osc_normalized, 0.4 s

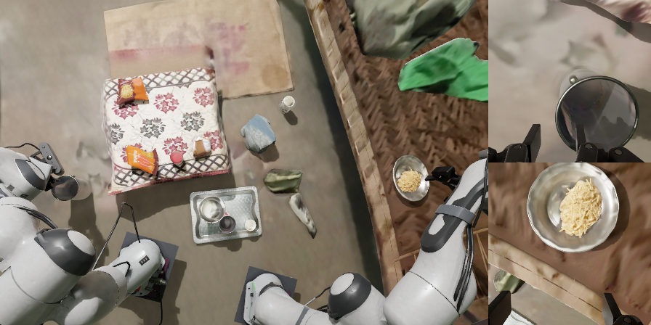R 536 -579 592, 0 0 -100, -52 -85 0, 85. L 216 684 210, -5 -4 -100, -67 -74 6, 36. Camera 289 115 1386, 17 -10 -98, 28 -95 15

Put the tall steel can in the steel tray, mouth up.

[0.000, 0.000, 0.000, 0.000, 0.000, 0.000, -0.94, -0.014, -0.012, -0.240, 0.000, 0.000, 0.000, 0.21]
